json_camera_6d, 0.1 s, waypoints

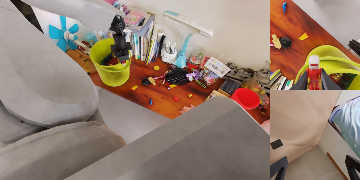R 648 562 785, 74 2 67, 48 68 -56, 89. L -66 -162 742, 5 63 78, -97 21 -11, 20. Base. Head 63 59. Camera 857, -1 -51 -86
{"right": {"position": [0.648, 0.562, 0.785], "rotation": [0.466, -0.735, -0.493, 0.480, 0.678, -0.557], "gripper": 0.089}, "left": {"position": [-0.066, -0.162, 0.742], "rotation": [0.232, 0.749, -0.621, -0.972, 0.211, -0.108], "gripper": 0.020}, "base": [0.000, 0.000, 0.000], "head": [1.092, 1.030]}

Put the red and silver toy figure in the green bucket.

{"right": {"position": [0.648, 0.563, 0.785], "rotation": [0.466, -0.736, -0.492, 0.480, 0.677, -0.558], "gripper": 0.089}, "left": {"position": [-0.073, -0.169, 0.742], "rotation": [0.182, 0.773, -0.608, -0.982, 0.170, -0.077], "gripper": 0.013}, "base": [0.000, 0.000, 0.000], "head": [1.092, 1.031]}
